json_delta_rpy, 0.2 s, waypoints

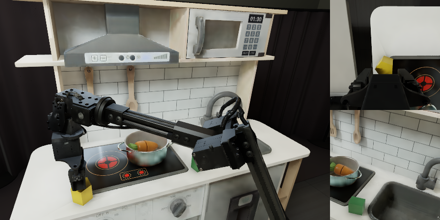R 281 294 63, 0 0 -100, 100 -6 0, 48. Camera -100 291 351, 83 -40 -38, -42 -91 3

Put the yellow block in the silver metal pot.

{"arm": {"position": {"x": -1.0, "y": -0.1, "z": -7.1}, "rotation": {"roll": 0.5, "pitch": 0.0, "yaw": -0.5}, "grip": 1.00}}
